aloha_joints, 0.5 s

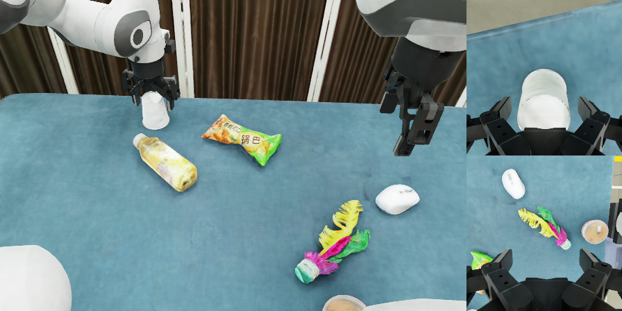R joints 0 -41 0 -154 0 113 45, 332 -246 323, 2 -1 -100, -100 -1 -2, 85. L joints 22 48 -29 -92 29 132 -54, 688 221 54, 0 1 -100, -17 -99 -1, 85. Camera -99 -26 695, 69 3 -72, 6 -100 2
[0.388, 0.831, -0.507, -1.607, 0.507, 2.300, -0.943, 1.00, 0.006, -0.720, 0.008, -2.681, 0.000, 1.975, 0.786, 1.00]

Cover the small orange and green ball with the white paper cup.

[0.441, 0.678, -0.579, -1.624, 0.426, 2.168, -0.900, 1.00, 0.006, -0.720, 0.008, -2.681, 0.000, 1.975, 0.786, 1.00]
